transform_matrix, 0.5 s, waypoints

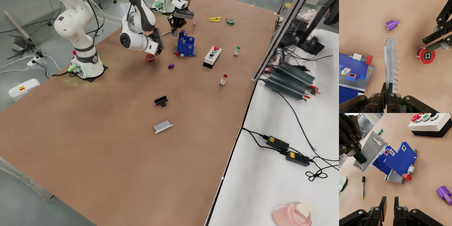R 344 -213 147, 14 85 -51, 65 -47 -60, 17. L 366 -91 198, -20 -11 -97, -71 -67 22, 4. Camera 859 -1163 863, -24 55 -80, 88 47 6
right matrix: 0.749 0.647 0.142 0.344 0.246 -0.470 0.848 -0.213 0.616 -0.600 -0.511 0.147; gripper: 0.017
left matrix: 0.681 -0.705 -0.196 0.366 -0.730 -0.675 -0.109 -0.091 -0.056 0.217 -0.975 0.198; gripper: 0.004

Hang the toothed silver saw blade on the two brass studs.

right matrix: 0.570 0.807 0.153 0.318 0.282 -0.367 0.886 -0.179 0.772 -0.462 -0.437 0.103
left matrix: 0.447 -0.883 -0.143 0.348 -0.860 -0.468 0.201 -0.031 -0.244 0.033 -0.969 0.162; gripper: 0.000
